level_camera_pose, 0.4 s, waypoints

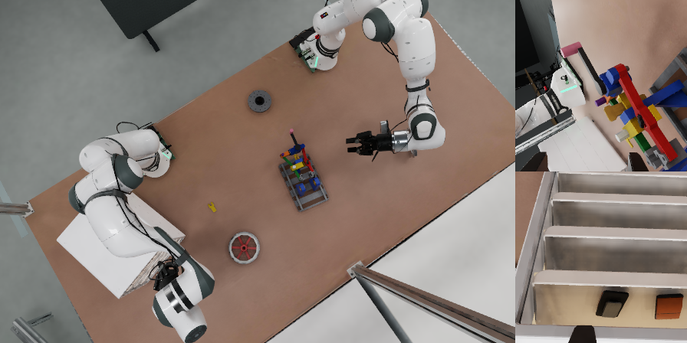R -376 1149 -147, -54 70 46, -61 6 -79, 0. L 387 1230 342, -93 37 1, 34 84 -43, 56. Camera 1466, -1 98 18, 100 1 0
R406787213446570546439506421000 L597807335407537501534584457056

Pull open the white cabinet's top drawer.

R408794214431546555438502421000
